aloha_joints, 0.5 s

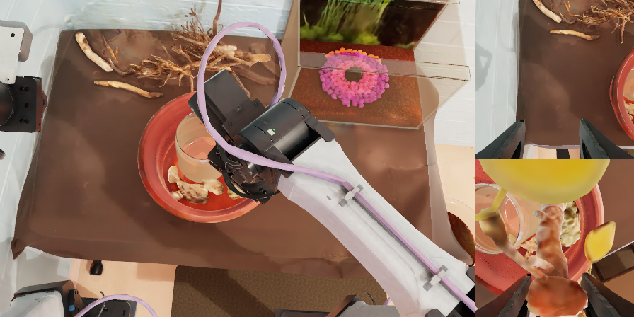R joints 44 86 81 -74 8 78, 231 -40 221, 24 4 -97, -55 -81 -17, 36. L joints 12 71 83 -73 7 10, 277 270 304, 50 -1 -87, 0 -100 1, 39. Camera -3 2 870, 36 -5 -93, 5 -100 7
[0.214, 1.236, 1.449, -1.268, 0.114, 0.183, 0.44, 0.767, 1.498, 1.418, -1.289, 0.139, 1.364, 0.40]

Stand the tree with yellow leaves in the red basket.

[0.214, 1.236, 1.449, -1.268, 0.114, 0.183, 0.44, 0.767, 1.475, 1.191, -1.068, 0.149, 1.378, 0.00]
